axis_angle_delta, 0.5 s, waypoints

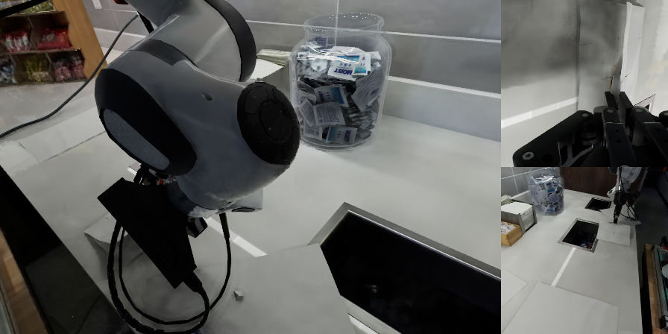R 357 -183 55, -9 72 -69, -10 68 72, 8. Camera 232 -577 411, 52 61 -60, 70 -70 -10

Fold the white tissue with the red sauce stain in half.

position: 0.4 -1.0 -2.2; rotation: 0.06 0.93 0.37 1.0; gripper: 0.0
